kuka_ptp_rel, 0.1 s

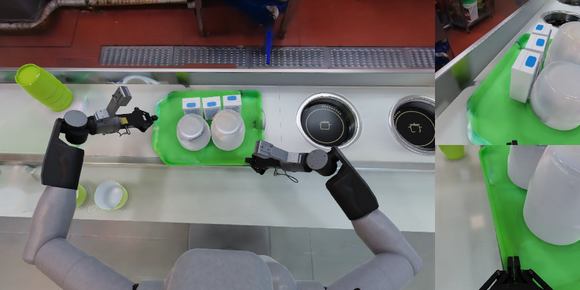R joints 22 53 -29 -114 27 39 52, 382 -68 134, 19 74 -64, 97 -25 1, 0. L joints -48 61 43 -78 -37 24 -63, 532 265 172, 38 -68 -62, -88 -48 0, 0. Camera 153 0 1007, 31 4 -95, 1 -100 -4

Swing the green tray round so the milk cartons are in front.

R: PTP_REL {A1 -0.07, A2 0.01, A3 0.02, A4 -0.06, A5 -0.01, A6 -0.02, A7 -0.02}
L: PTP_REL {A1 4.17, A2 4.45, A3 -0.95, A4 -3.70, A5 -3.15, A6 -4.09, A7 -0.32}
